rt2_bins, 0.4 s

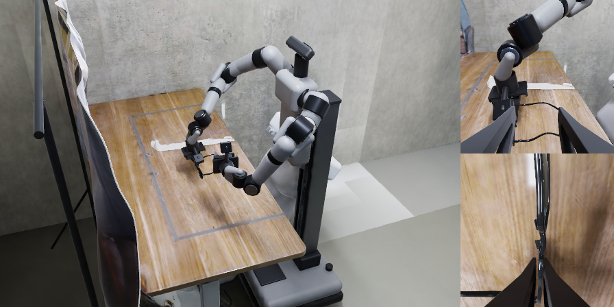R 409 -156 34, -14 -1 -99, 99 -1 -14, 6. L 365 69 227, -10 -99 0, -99 10 0, 39. Camera 856 1487 1252, -29 -77 -56, -94 35 0

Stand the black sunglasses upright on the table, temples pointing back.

0 128 129 127 126 130 127 184 128 128 128 128 128 128 141
